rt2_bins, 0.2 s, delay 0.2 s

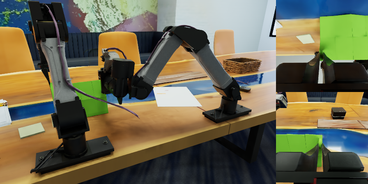R 260 144 130, 100 1 3, 1 -100 1, 9. L 327 347 137, -21 0 -98, 0 -100 0, 9. Camera -490 343 363, 85 -40 -33, -43 -90 0

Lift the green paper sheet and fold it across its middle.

0 128 129 128 127 127 129 181 128 128 128 128 129 128 183
